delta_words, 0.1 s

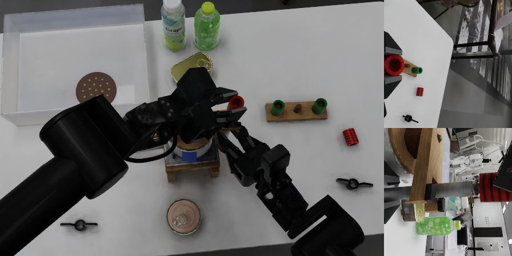R 73 919 318, -56 17 81, 83 7 55, 24. L 76 779 320, 79 47 40, 44 1 -90, 28. Camera 1034, 0 94 33, 100 0 0

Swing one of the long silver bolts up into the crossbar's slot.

R right 0 tipaway 0 L left 1 down 3 away 1 tipaway 0 close 15
